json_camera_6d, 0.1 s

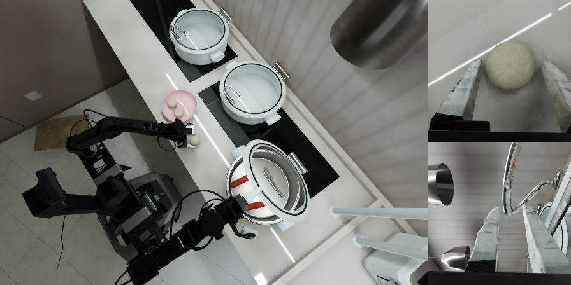R 136 144 607, 85 -49 18, -2 32 95, 28. L -105 -10 1041, 65 20 73, 4 95 -30, 64. Camera 1009, 0 -31 -95
{"right": {"position": [0.136, 0.144, 0.607], "rotation": [0.522, 0.811, -0.264, -0.015, 0.318, 0.948], "gripper": 0.028}, "left": {"position": [-0.105, -0.010, 1.041], "rotation": [0.758, -0.229, -0.611, 0.043, 0.952, -0.304], "gripper": 0.064}}

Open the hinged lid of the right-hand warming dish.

{"right": {"position": [0.110, 0.154, 0.607], "rotation": [0.538, 0.791, -0.292, 0.002, 0.345, 0.938], "gripper": 0.028}, "left": {"position": [-0.106, -0.011, 1.041], "rotation": [0.764, -0.228, -0.603, 0.045, 0.952, -0.304], "gripper": 0.065}}
